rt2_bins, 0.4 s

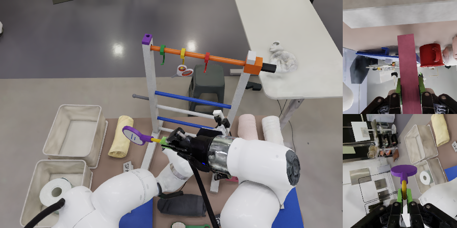R 341 4 570, 44 74 -50, -25 -43 -86, 10. L 424 -283 120, -16 -84 -51, 98 -18 -1, 29. Camera 3 -10 1233, 55 0 -84, -1 -100 0

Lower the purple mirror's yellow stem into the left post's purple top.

0 128 128 128 128 128 128 254 129 128 115 128 128 128 255
